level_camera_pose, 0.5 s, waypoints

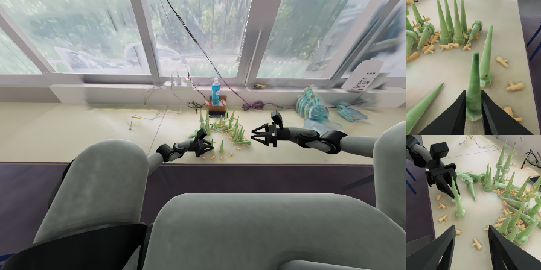R 242 381 379, -86 38 35, 38 0 93, 39. L 48 494 395, 90 35 25, 27 -2 -96, 17. Base. Camera 531, 0 71 70, 100 0 0
R560595345414538535538500593039 L512624349590535525527498404017 B500500500

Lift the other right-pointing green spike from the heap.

R560595345414538535538500593040 L512624349590535525527499404036
